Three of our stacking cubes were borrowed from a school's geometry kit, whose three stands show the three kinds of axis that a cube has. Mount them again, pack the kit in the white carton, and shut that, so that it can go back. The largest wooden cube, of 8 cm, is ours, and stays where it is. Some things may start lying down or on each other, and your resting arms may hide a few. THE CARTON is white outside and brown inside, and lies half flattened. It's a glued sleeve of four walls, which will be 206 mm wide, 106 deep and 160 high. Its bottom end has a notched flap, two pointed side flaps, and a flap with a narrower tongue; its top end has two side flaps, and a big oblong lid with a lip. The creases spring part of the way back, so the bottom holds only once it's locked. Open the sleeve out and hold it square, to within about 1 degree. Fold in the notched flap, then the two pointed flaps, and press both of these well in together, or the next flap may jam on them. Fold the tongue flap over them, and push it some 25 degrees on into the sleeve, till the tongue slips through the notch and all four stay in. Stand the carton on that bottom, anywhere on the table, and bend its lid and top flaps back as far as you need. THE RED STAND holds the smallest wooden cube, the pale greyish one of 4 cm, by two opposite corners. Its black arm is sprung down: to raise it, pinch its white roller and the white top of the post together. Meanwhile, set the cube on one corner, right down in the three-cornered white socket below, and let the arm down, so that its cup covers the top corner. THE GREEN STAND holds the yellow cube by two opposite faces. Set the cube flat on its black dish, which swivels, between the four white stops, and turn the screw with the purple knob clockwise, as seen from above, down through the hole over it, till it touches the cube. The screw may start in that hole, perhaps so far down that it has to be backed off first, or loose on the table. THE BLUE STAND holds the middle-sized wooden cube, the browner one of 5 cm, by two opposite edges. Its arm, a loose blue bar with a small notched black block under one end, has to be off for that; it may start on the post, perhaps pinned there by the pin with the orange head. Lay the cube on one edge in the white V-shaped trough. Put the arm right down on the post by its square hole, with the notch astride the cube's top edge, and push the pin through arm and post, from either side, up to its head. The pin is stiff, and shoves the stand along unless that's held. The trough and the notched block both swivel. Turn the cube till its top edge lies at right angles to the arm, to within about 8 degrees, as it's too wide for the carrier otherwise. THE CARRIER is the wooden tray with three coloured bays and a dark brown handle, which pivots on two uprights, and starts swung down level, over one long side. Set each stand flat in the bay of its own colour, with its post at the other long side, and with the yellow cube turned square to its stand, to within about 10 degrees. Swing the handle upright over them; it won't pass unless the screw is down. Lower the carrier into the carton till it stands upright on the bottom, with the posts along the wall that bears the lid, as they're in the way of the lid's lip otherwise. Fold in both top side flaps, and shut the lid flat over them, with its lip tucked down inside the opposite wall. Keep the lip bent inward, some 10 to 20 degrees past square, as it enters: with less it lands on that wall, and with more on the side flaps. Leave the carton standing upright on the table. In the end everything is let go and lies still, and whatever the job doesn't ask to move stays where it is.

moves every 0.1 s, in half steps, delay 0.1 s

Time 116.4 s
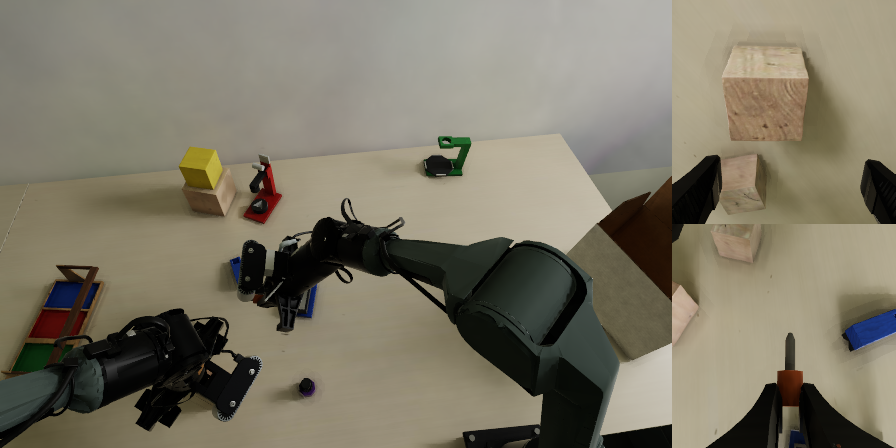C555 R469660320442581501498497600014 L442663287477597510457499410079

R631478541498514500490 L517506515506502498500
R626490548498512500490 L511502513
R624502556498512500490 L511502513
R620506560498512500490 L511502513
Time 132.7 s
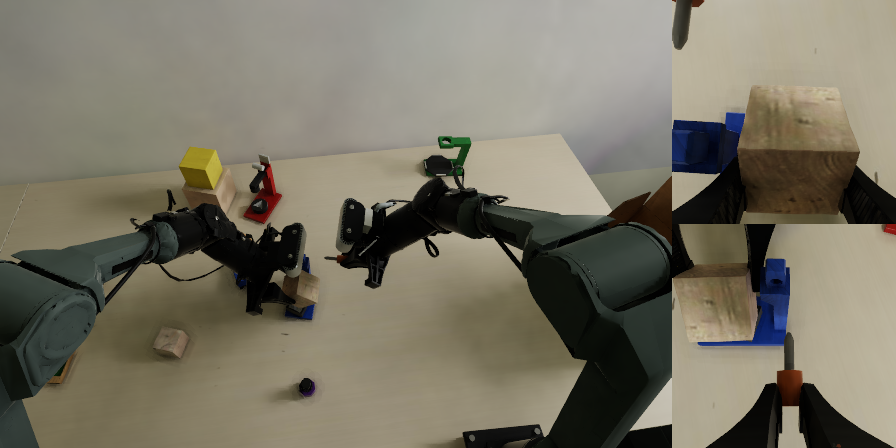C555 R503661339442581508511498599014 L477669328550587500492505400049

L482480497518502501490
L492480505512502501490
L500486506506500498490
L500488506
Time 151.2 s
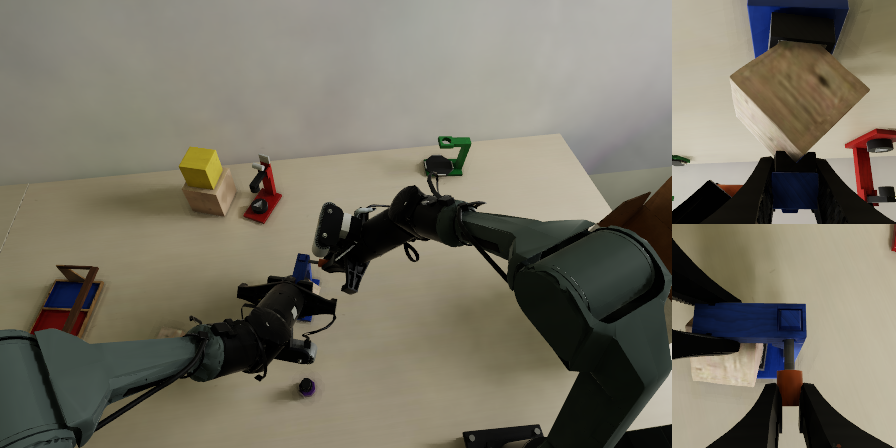C555 R494661337443582510515498599014 L482661329513570570402501518021

R482500505 L508504497
R484500505 L508504497
R480500504 L506504497
R475498506 L506504497
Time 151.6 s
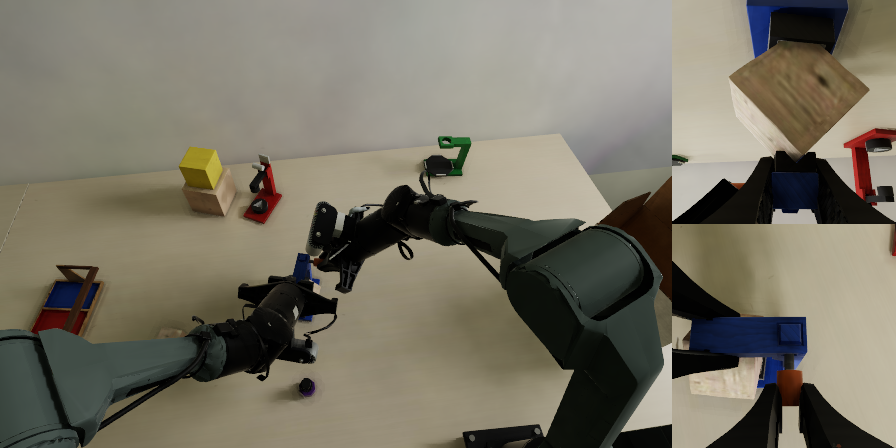C555 R492661338444582510515498599014 L482661329513570570401501516021

R471498506502498500490 L506504497
R480498504 L506504497
R486498503 L506504497
R488498503 L506504495
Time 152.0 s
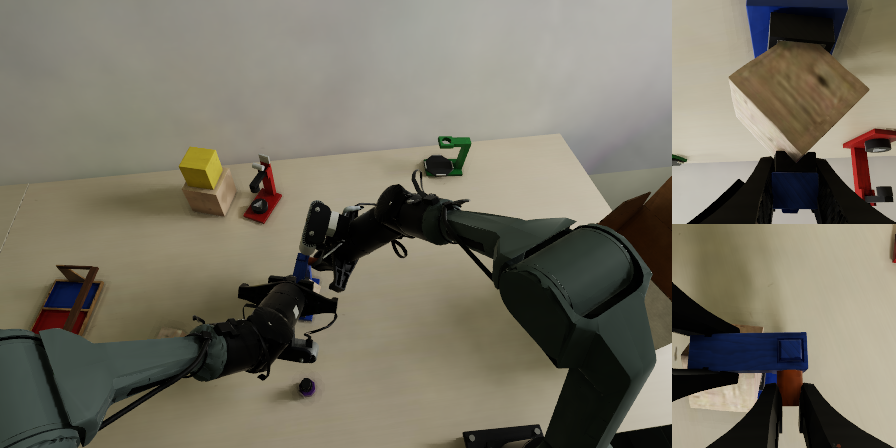C555 R490661338444582510515498599014 L482661329512570570401501516021

R488498501 L506504495
R488498501 L506504497
R488498501 L506504495
R490500501 L506504495
R492500499 L508504495
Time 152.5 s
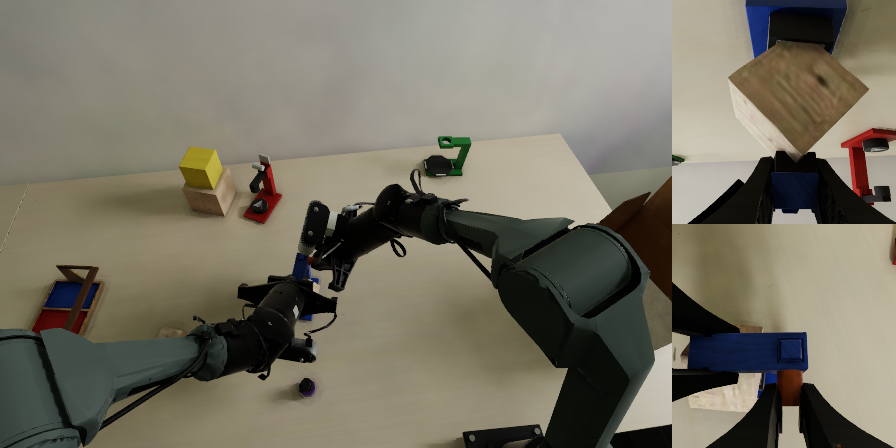C555 R489661338444582510515497599014 L482661330512570570401501515021

R494500500 L511504493
R494500500 L511504493
R498500500 L506502497498504500490
R500500498 L502502498500502500490
L504502498500502500530
L504502496498502500530
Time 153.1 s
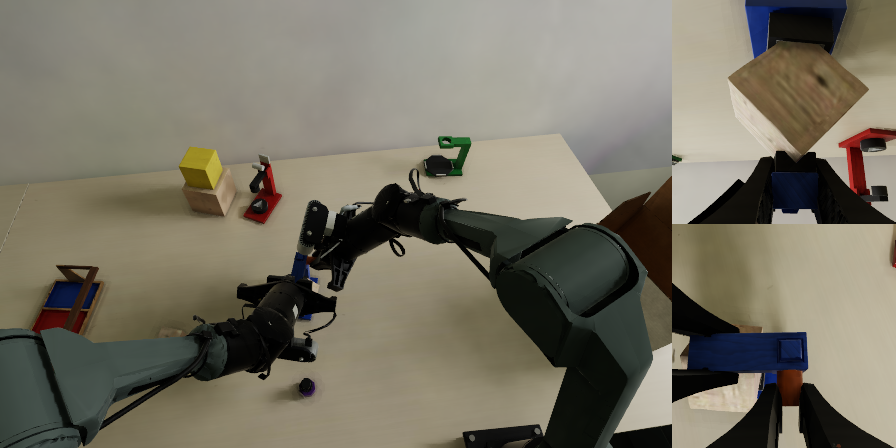C555 R489661338444582510514497599014 L482662330511570570401501515026

L502496498500502500520
R508500503 L498484506
R508500503 L495482508
R508500503 L495482508
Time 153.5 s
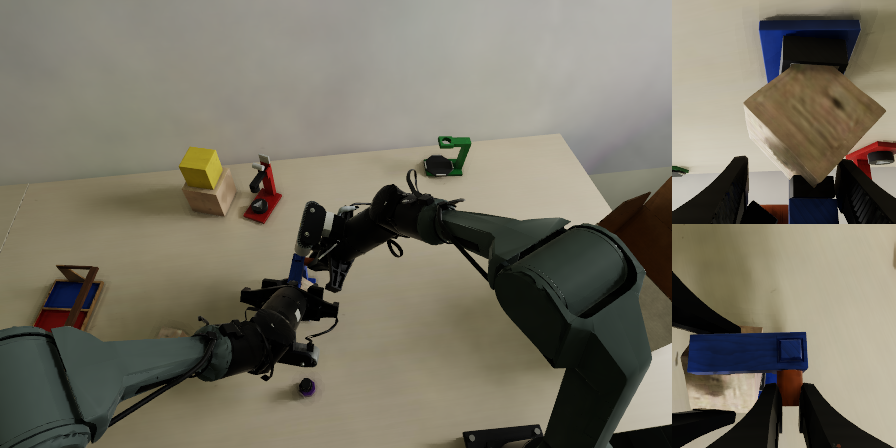C555 R488661338443582510514497599014 L483664328512572568401501517049

R506500502 L496484506
R504500500 L496484506
R504500500 L496486506
L500496476494496502531
L504506448484496503531
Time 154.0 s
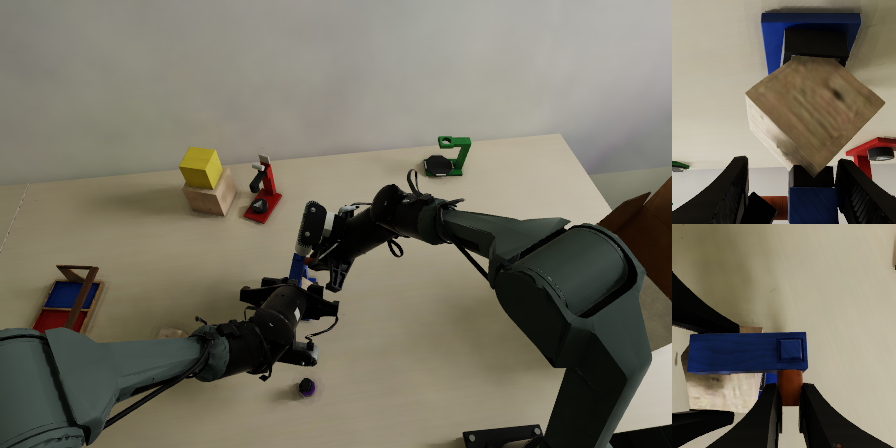C555 R488661338443582510514497599014 L483663328513572568401501517056

L510514433478496502516
L509514445482498501500
L503522460490500501500
L502528472
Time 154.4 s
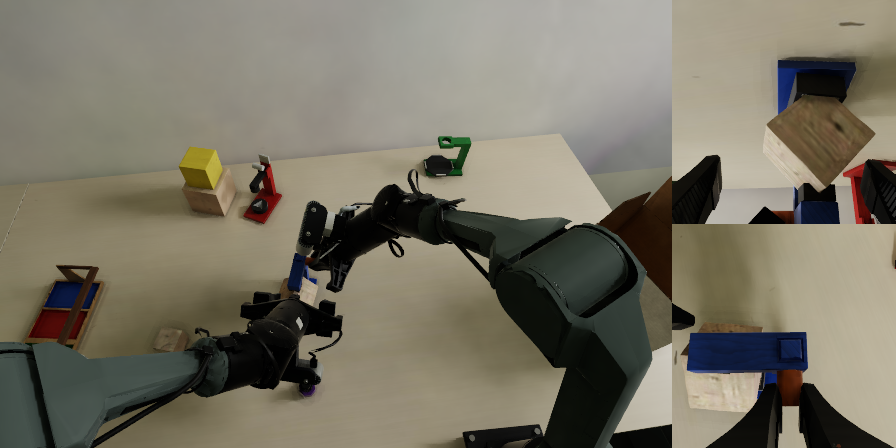C555 R489661338443582510514498599014 L484664319511578561401502515079

L502530478
L503530482
L503530486
L505528486
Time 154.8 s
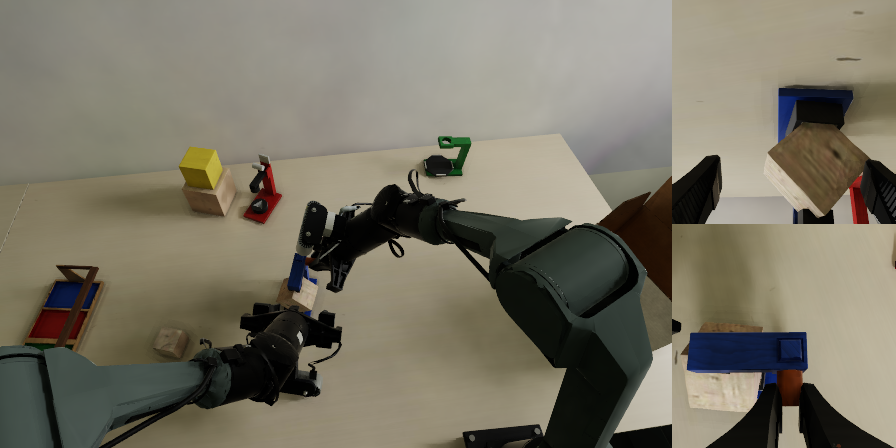C555 R489661338443582510514498599014 L484668316511578561401502514079

L505526486
L503524486
L501524488
L501520490
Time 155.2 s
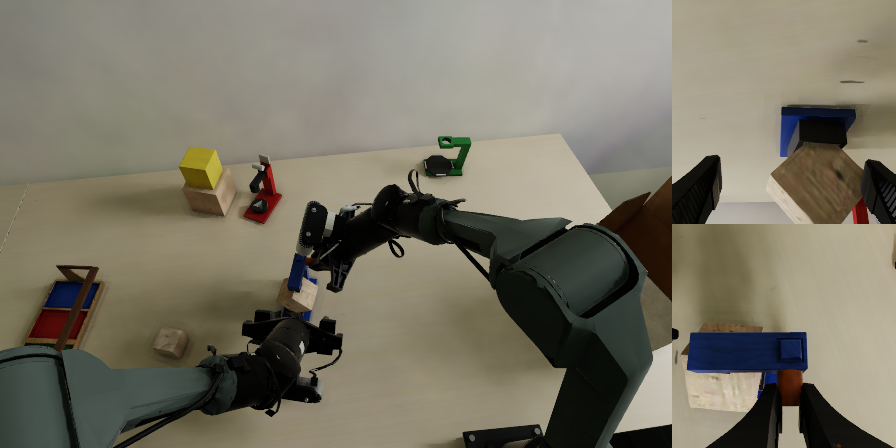C555 R489661338443582510514498599014 L484670315511578561401502515079

L502516494
L502512496
L500510496
L502510496
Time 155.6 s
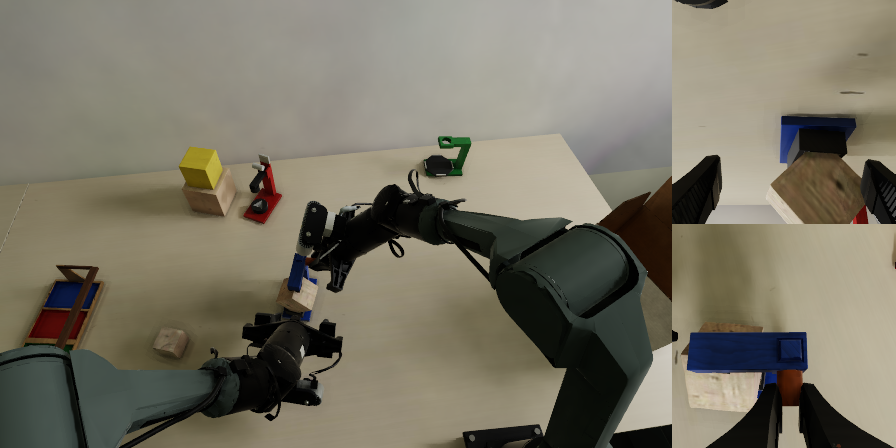C555 R489661338443582510514498599014 L484671314511578561401502514079

L502510496
L500508496
hold
hold
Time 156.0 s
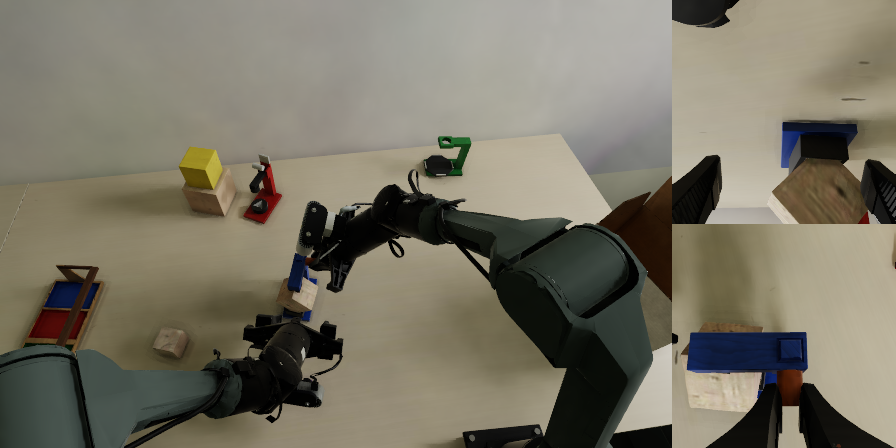C555 R489661338443582510514498599014 L484672314511579561401502515079

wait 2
L499500512498498500500
L500498522
L502498530
L505496535
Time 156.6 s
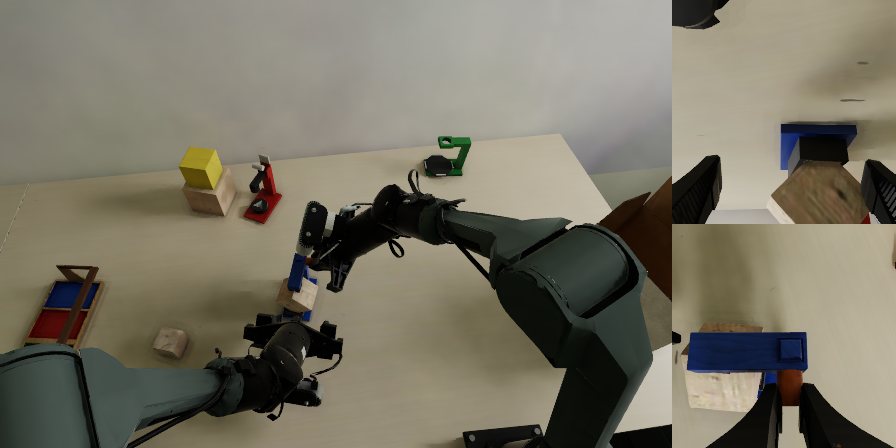C555 R489661338443582510514498599014 L484673316510579561401501515079

L508496547
L512496555
L510496545
L507496541
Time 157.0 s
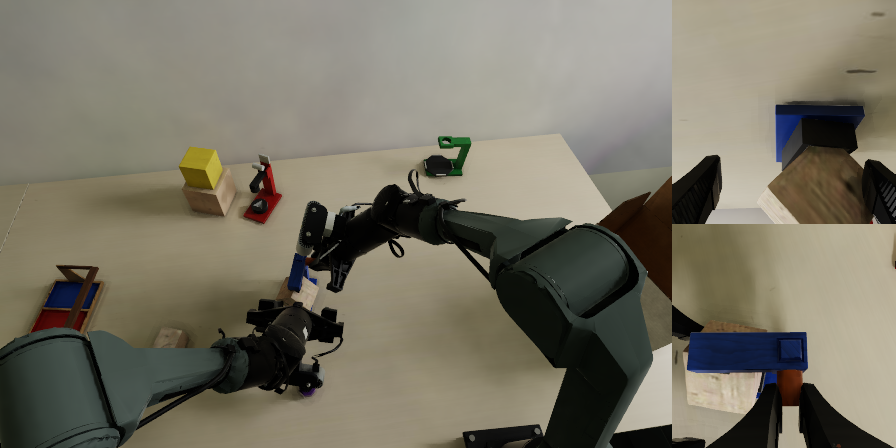C555 R489661338443582510514498599014 L484673322509579561401500515079

L507496537
L509496537
L511494533
L512494525
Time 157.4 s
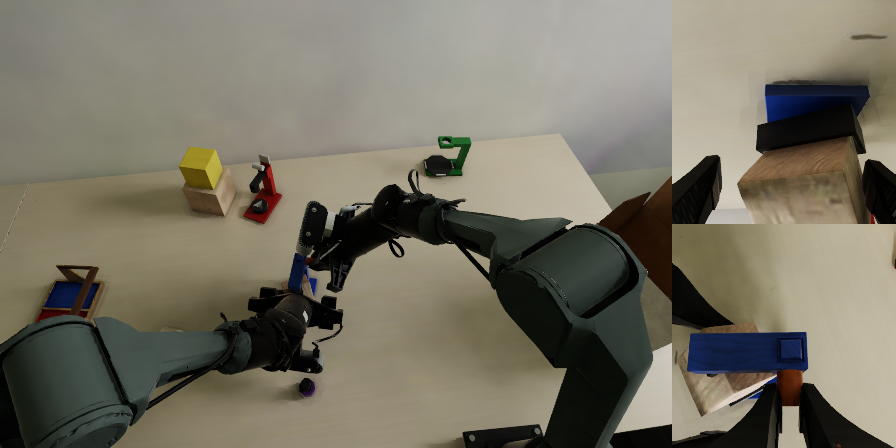C555 R489661338443582510514497599014 L484673327509579561401500514079

L509494517
L509494511
L507496509
L507494507
